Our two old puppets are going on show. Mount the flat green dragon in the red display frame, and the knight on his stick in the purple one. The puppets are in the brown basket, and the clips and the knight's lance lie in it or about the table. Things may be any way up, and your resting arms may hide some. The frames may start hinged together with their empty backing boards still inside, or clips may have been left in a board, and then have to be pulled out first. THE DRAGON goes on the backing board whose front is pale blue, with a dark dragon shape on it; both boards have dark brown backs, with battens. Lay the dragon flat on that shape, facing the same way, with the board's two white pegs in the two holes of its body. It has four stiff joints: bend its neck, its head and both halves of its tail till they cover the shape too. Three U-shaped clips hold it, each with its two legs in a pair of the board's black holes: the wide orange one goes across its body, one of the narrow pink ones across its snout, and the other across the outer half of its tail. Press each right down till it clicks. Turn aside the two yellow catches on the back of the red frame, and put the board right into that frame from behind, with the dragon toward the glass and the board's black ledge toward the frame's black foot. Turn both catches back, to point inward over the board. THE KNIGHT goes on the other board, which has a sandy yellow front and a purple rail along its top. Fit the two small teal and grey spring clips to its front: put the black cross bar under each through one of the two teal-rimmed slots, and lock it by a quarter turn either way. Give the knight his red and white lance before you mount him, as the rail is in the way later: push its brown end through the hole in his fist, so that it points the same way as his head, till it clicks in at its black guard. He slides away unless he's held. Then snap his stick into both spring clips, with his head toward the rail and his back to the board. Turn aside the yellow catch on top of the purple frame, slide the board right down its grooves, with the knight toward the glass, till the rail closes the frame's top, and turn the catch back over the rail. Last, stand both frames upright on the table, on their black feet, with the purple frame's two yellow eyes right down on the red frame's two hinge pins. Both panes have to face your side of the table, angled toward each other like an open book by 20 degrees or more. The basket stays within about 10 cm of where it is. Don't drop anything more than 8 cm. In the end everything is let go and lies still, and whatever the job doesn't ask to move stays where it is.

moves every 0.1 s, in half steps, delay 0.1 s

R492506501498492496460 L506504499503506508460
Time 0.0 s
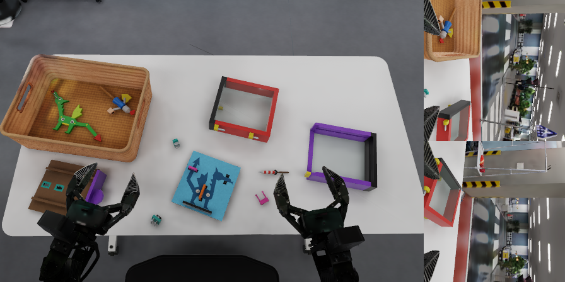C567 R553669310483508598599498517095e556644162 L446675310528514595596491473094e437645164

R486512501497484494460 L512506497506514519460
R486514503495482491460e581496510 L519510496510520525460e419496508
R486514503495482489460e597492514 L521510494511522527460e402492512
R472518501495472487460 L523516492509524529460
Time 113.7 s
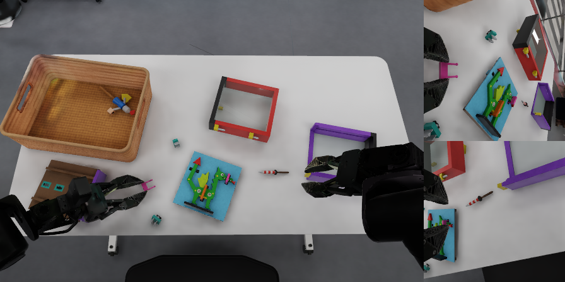C567 R557681301455588516465499406032e611635215 L456710302575552540546503411025e372618225

L519478508518526520490
L519480510518524520490
L519482508518526520490
L519484508518526520490
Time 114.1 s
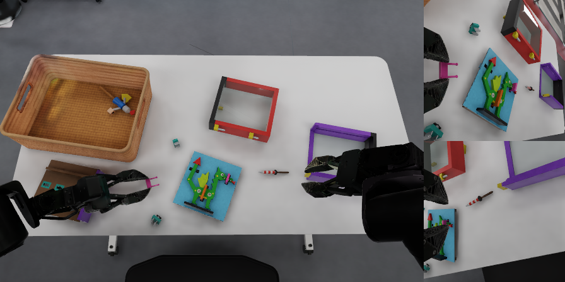C567 R557681301455588516465499406032e611635215 L460706303574558533527519406025e371615227

L519484510518526520490
L521486508518526520490
L521490508520526520490
L521492508520526520490
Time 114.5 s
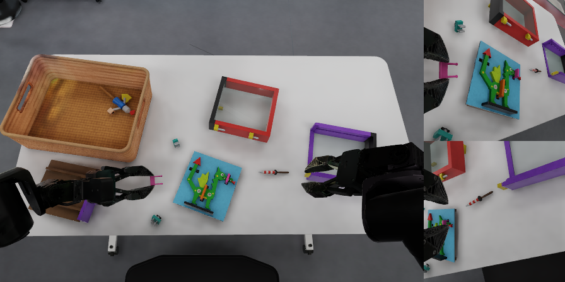C567 R557681301455588516465499406032e611635215 L463704305570565527504535406025e371614230

L521496506518526520490
L521496506516526520490
L521498506516526520490
L523498506518526518490
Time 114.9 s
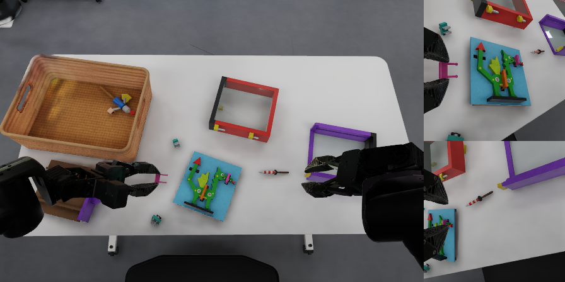C567 R557681301455588516465499406032e611635215 L466703306564573523481545413025e373615234

L524500504518526518490
L522500504518526520490
L521498506518526520490
L521498506518526520490e517520516
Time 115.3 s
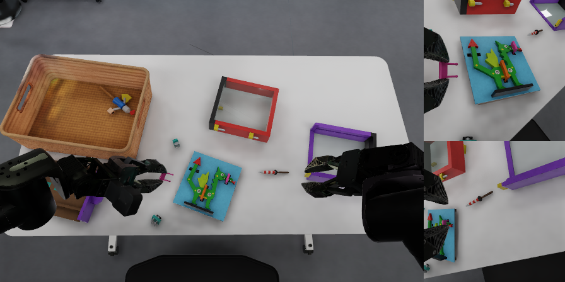C567 R557681301455588516465499406032e611635215 L470703307557579522458552425025e375618238

L522500504518526520490e517522516
L524500502516528520490
L522500504516528520490
L521498508518526520490
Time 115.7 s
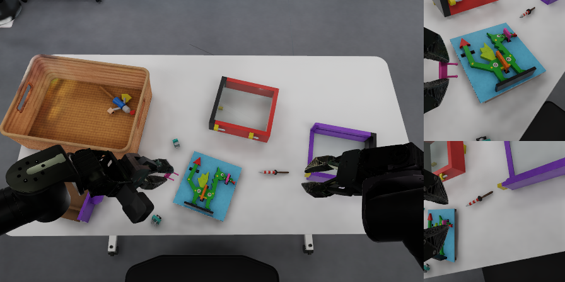C567 R557681301455588516465499406032e611635215 L473703309549584522437552443025e378621242

L518502506518526520490
L522500502518528520490
L522500504516528520490
L524500504516528520490
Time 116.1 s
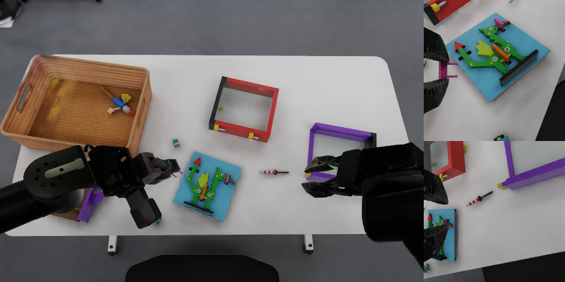C567 R557681301455588516465499406032e611635215 L477703310540588525420547463025e382622247

L519500506518526520490
L518502504518526520490
L520502504518526520490
L522500504518528522490
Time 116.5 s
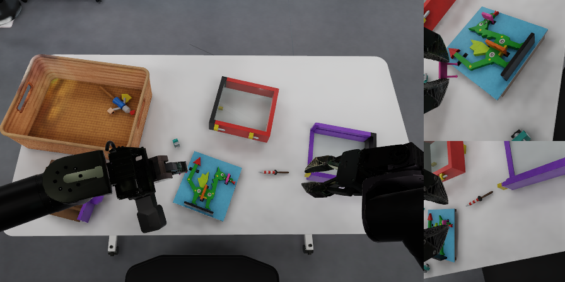C567 R557681301455588516465499406032e611635215 L480703312532590531408537485025e386624252

L522500504516528522490
L519502506516526520490
L517502508518526520490e526510521
L516502504516526520490
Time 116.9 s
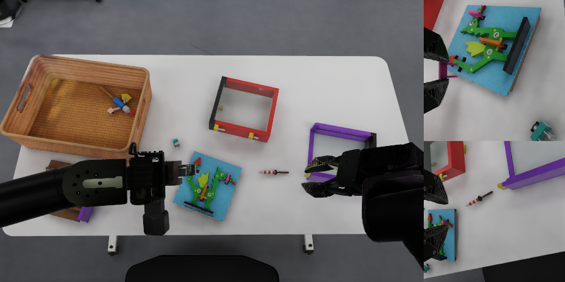C567 R557681301455588516465499406032e611635215 L484703313524590537403523508025e391624257

L512502503509516513490
L510502503509514511490
L512502505513518515490
L512502501511516513490
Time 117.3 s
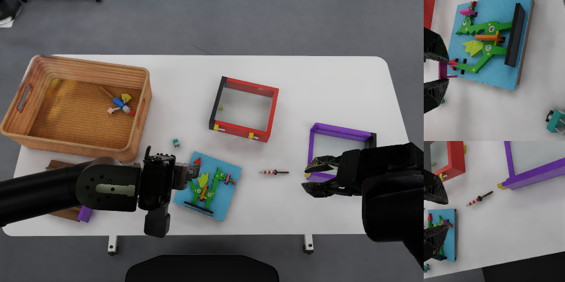C567 R557681301455588516465499406032e611635215 L486703314520589542403511522025e394625261

L512502503511516511490
L510504503511516513490
L508502501507510509490
hold
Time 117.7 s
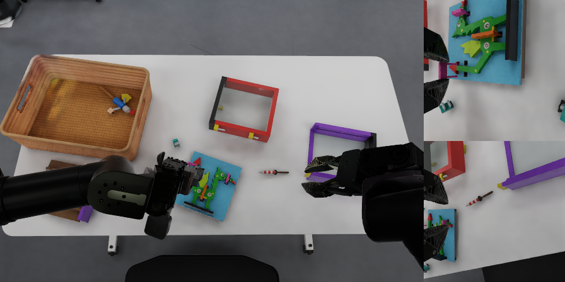C567 R557681301455588516465499406032e611635215 L488703315517587547406501533025e397625263

hold
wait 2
L502508498
L502514496498502502490
L505516494
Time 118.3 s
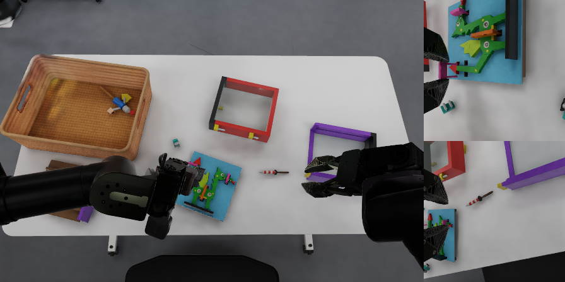C567 R557681301455588516465499406032e611635215 L488704315517587547406500534025e398625264

L502516496
L502516496
L500512496
L502506498
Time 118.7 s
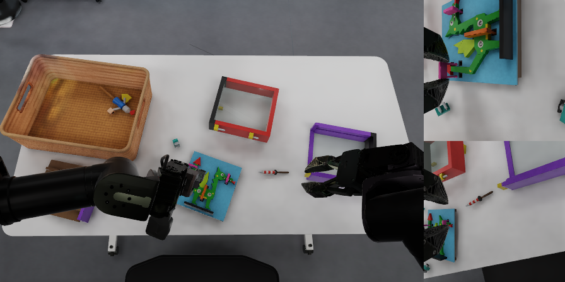C567 R557681301455588516465499406032e611635215 L489706315517587546406499534025e399626264

hold
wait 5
L500504498
L502506498
L502510498
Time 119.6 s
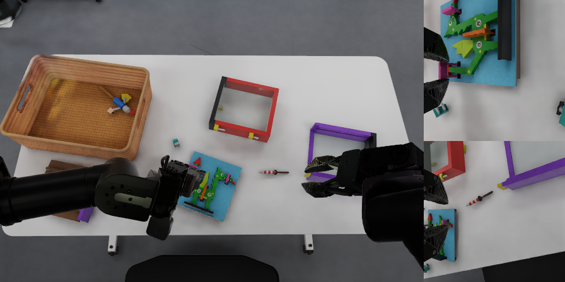C567 R557681301455588516465499406032e611635215 L489707315517587546406500534025e399627264

L500510500
L498508500
hold
hold
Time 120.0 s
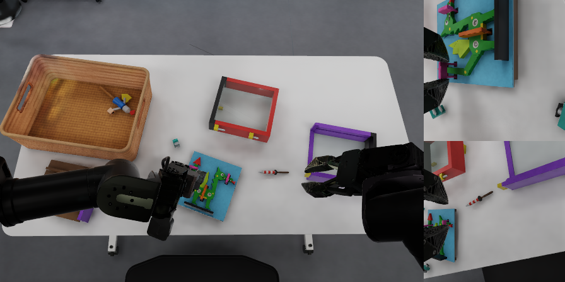C567 R557681301455588516465499406032e611635215 L489709315517587546406500534025e400627264

hold
L500506498
L500512498
L500514498
L500514500
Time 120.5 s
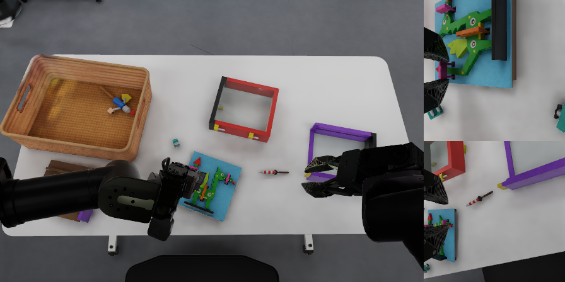C567 R557681301455588516465499406032e611635215 L489710315517587546406500534025e400628263

L498510498
L498504498
hold
hold
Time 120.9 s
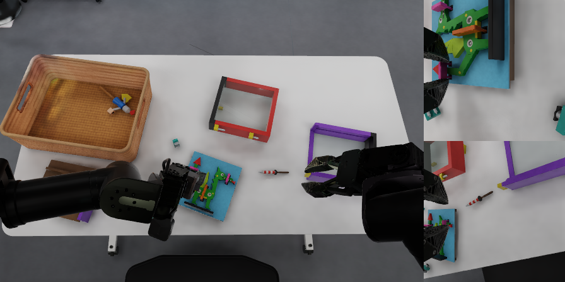C567 R557681301455588516465499406032e610635215 L489711315517587546406500534025e400628263

R495506506509500495505 L500500500
R489510513515502491505 L500500502
R475518514521500490500 L500500502500500500514
R472522517527500487500 L500500502500500500507
R466524517530500485500 L494474495500500500505
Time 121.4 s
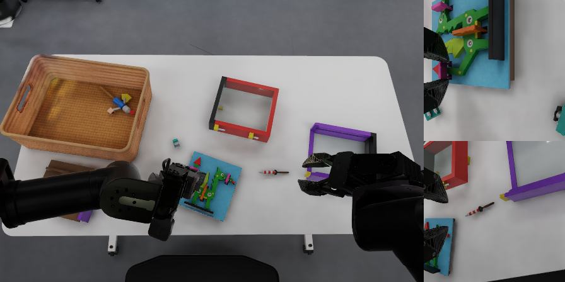C567 R555683305462588529464515408035e609637212 L489712315517587546406500534028e400628263

R464524516532502483500 L489448487
R464524514527502487500 L467444491
R465524509523500488500 L446456493
R475518510519500490500 L442470492
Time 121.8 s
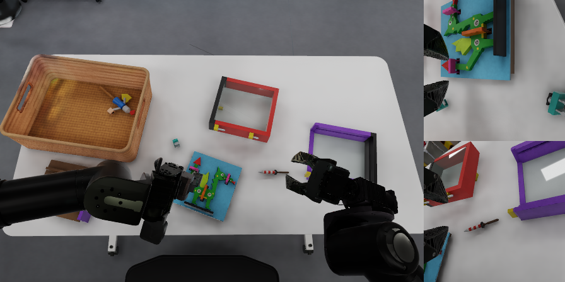C567 R550687310473583549466539415035e606640208 L484704312517587546406500534031e395624261

R473518505517500492500 L446470493
R479518512519500490500 L441470490
R475522510519500490500 L432470493
R483514504511500493500e479516488 L460480496
